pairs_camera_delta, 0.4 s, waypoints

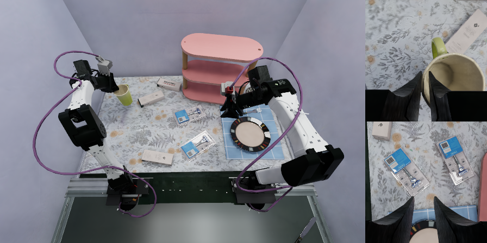R 173 -39 701, -79 22 57, 8 -89 45, 28. L -371 -191 901, 35 -30 89, 93 25 -28, 9. Camera 852, -2 -51 -86

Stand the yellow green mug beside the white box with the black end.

R: position x=+0 y=+0 z=+0 grip=+1 | L: position x=-53 y=+8 z=+49 rotation rx=-2.0 ry=-5.9 rz=-6.5 grip=-9
